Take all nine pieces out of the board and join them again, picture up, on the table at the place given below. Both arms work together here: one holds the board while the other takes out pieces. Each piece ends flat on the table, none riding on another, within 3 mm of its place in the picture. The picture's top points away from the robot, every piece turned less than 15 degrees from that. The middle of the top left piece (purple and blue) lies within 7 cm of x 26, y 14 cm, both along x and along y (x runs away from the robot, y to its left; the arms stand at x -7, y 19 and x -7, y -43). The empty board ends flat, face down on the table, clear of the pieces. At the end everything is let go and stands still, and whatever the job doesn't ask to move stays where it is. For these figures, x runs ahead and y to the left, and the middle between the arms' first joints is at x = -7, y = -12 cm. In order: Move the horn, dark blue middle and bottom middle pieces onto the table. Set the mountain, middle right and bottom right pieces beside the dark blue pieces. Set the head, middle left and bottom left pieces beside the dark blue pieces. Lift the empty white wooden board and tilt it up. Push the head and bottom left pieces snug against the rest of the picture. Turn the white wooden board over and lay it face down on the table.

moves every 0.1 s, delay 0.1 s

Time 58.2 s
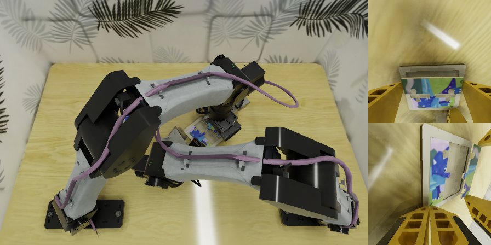C568 R517656290544577547556436553000 L525652310502600503564501423081

L502502501
L501502501
L500503500
L500503500
L499503499
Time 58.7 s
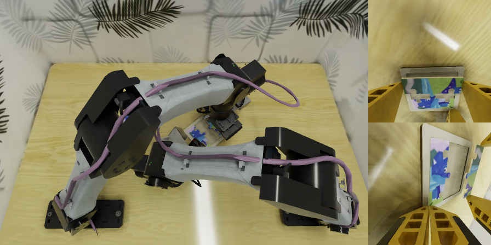C568 R517656290544577547556436553000 L525651311503600504564500423081

L499503499
L499504499
L499504499
L499504499
L499502499
hold
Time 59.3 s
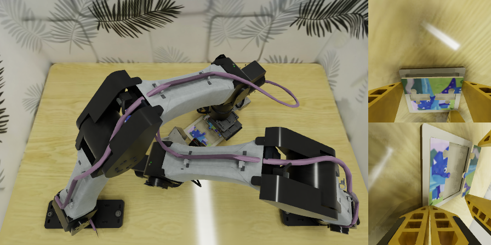C568 R517656290544577547556436553000 L525652311503600503564501423081

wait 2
L495494509
L491488518
R499497500500500501500 L487486530
R498493500500500502500 L481489539
R497490500500500503500 L477494540
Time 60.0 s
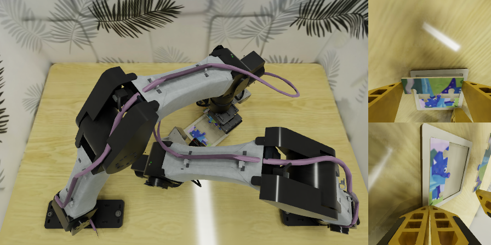C568 R517656290544577547556436553000 L525648317504600505564501423081

R495487501501500505500 L473498535498503502500
R494483501501500507500 L470499531498505502500
R493479502502500508500 L470499528498506502500
R494475503503501508500 L465498521499511502500
R496471506504502508500 L461498514499515502500
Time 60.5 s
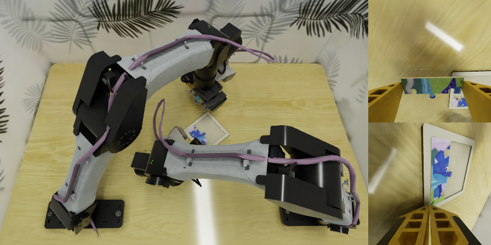C568 R516656289541580544560440554000 L514647332503600505563502422081

R499469508505503506500 L461498506498516502500
R503467512507507509500 L460492499500519501500
R507467515508511512500 L461484496502521498500
R508468516508510511500 L471481495504519497500
R509471517509512512500 L472483494504519497500
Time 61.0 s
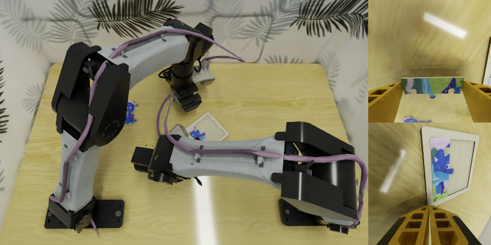C568 R515654288535586538570449550000 L497650332498600498547500412081

R507474516509513513500 L470489490504521497500
R507476515509511511500 L473492489503518498500
R506475516509512512500 L470493488503518498500
R506475516509513514500 L470493489504519497500
R507475515509512512500 L471495488503517498500
